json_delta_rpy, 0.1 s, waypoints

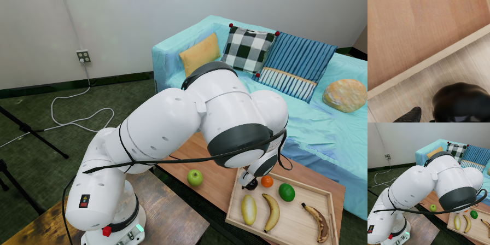R 489 -268 34, 0 0 -100, 98 -18 0, 79. Camera -72 -304 889, 55 44 -71, 65 -76 3

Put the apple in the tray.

{"arm": {"position": {"x": -3.9, "y": 2.9, "z": 51.0}, "rotation": {"roll": 0.1, "pitch": 0.2, "yaw": 0.0}, "grip": 1.00}}
